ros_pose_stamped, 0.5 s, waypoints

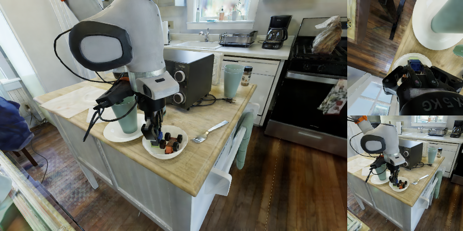R 366 -260 39, 0 0 -100, 92 39 0, 33. Camera 98 -504 350, 70 46 -54, 53 -85 -4
pose: {position: {x: 0.3665, y: -0.2598, z: 0.0388}, orientation: {x: -0.554, y: -0.832, z: 0.001, w: 0.001}}
gripper: {position: 0.0325}

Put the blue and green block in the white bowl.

pose: {position: {x: 0.3668, y: -0.2595, z: 0.0387}, orientation: {x: -0.554, y: -0.833, z: 0.001, w: 0.001}}
gripper: {position: 0.0429}
